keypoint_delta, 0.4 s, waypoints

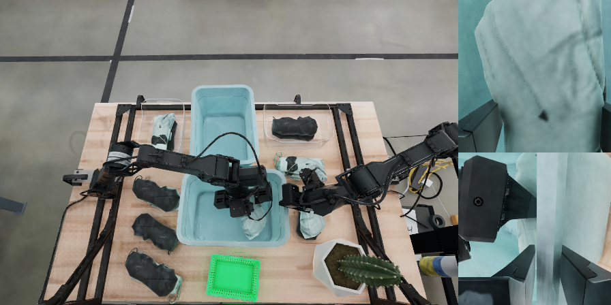R 155 760 173, -68 73 3, 73 68 -2, 16. L 60 844 188, 40 88 -27, -92 40 -5, 59. Camera 934, -1 91 41, 100 1 0

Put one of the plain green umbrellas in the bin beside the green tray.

R500501500512510500489489501 L508520501536485503463517496
